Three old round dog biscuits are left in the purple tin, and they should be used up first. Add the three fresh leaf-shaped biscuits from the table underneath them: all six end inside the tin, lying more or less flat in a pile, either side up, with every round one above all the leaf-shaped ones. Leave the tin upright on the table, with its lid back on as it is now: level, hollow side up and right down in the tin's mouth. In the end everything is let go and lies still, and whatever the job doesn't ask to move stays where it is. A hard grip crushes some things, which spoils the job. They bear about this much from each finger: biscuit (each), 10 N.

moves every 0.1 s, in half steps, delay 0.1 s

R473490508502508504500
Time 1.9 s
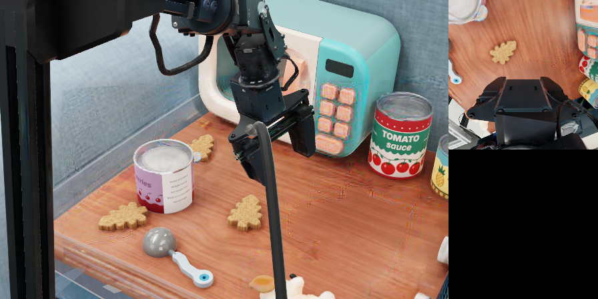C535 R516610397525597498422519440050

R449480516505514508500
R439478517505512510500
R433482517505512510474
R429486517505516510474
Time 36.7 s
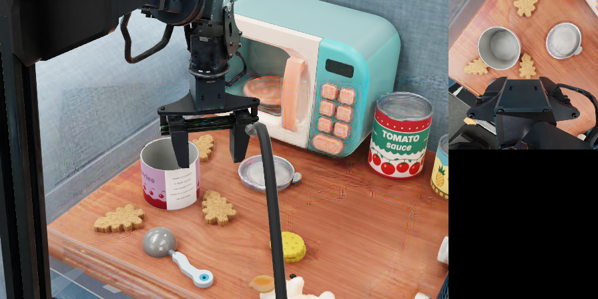C535 R498609399500600500402500482047

R508534501500488500500
R504536498500488500500
R504536496498490502500
R504522498
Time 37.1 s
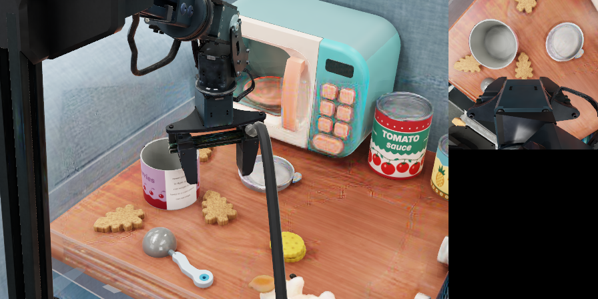C535 R499614398500600501403501474047

R504518500
R502518500
R502520498
R502520498
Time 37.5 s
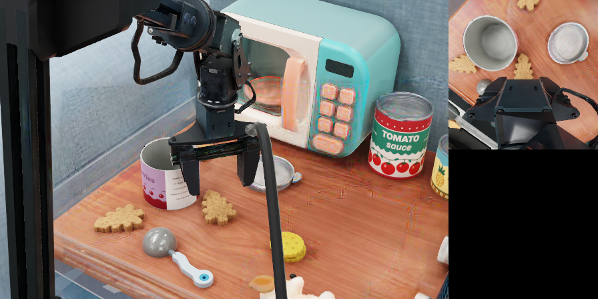C535 R500617398500600501404500473047

R502520498
R502518498
R502514498
R502508500
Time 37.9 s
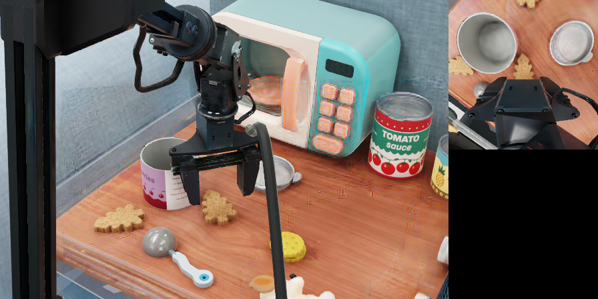C535 R500620398500600500404500473047

R502504500
R504504498
R502502500
hold
R502504500
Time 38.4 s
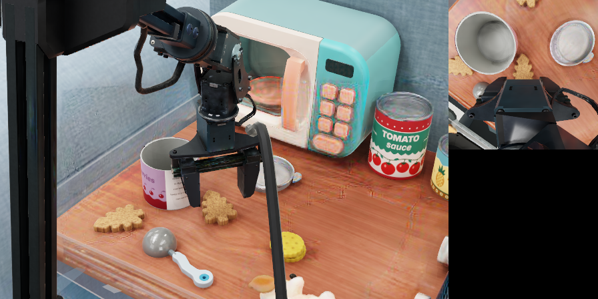C535 R500620398500600500404500473047

hold
hold
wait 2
R496512504
R491524509
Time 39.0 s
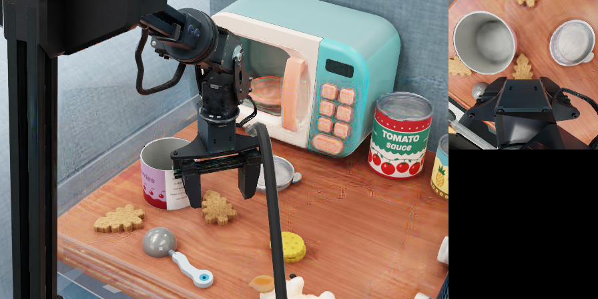C535 R500621398500600501404501473047

R491524515500498500500
R493520519500498500500
R495512516
R493508511
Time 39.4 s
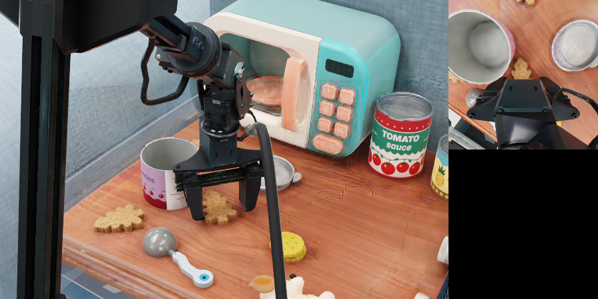C535 R500626399500600499404500473047

R495502510502498498495
R495498508502498498495
R495498508502500500494
R494498506502500500494
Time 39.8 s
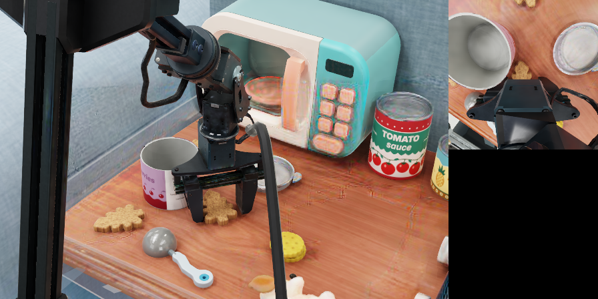C535 R500627400500600500404500473043

R494496506502498500494
R496498504502500500494
R500498504502500500494
R500498502500500500495
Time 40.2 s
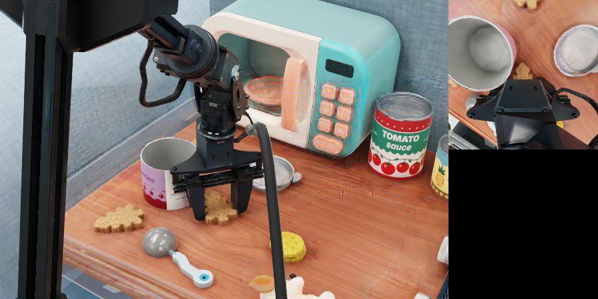C535 R499627400500600500404500472036

hold
hold
R502492498500500500507
R508484495
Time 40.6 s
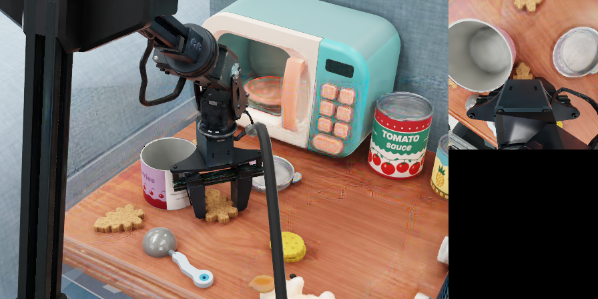C535 R499627401500600501404500472035

R507440489
R507396483
R486386505506500498500
R466396523506500496500
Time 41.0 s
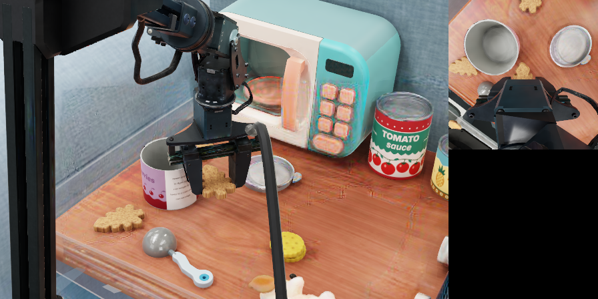C535 R499615400500600500404500472035

R452446532
R447488536498496500500
R454506528496496500500
R465510519494496500500
